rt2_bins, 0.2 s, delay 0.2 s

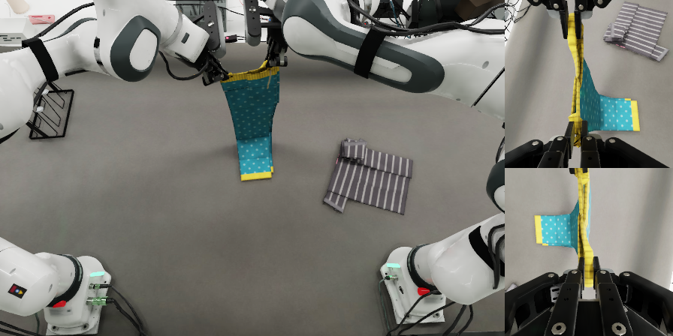R 493 -74 432, 13 18 -98, 99 8 14, 12. L 475 49 406, 16 -47 -87, -99 -12 -12, 12. Camera -66 -7 1043, 39 -2 -92, -3 -100 1

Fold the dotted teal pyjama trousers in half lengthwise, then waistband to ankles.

0 146 128 116 131 128 128 254 146 128 117 130 128 129 255
